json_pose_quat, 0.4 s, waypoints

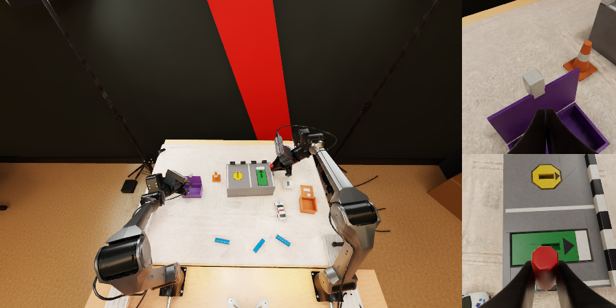R 421 -123 183, 5 62 -78, 100 0 7, 16. L 388 295 112, 71 -42 -57, -51 -86 0, 0. Camera -68 43 876, 63 4 -77, 2 -100 -3
{"right": {"position": [0.421, -0.123, 0.183], "rotation": [0.209, -0.659, -0.676, -0.255], "gripper": 0.016}, "left": {"position": [0.388, 0.295, 0.112], "rotation": [0.122, 0.855, -0.232, 0.448], "gripper": 0.000}}

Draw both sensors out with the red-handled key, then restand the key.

{"right": {"position": [0.427, -0.070, 0.190], "rotation": [0.186, -0.664, -0.677, -0.255], "gripper": 0.000}, "left": {"rotation": [0.121, 0.855, -0.230, 0.448]}}
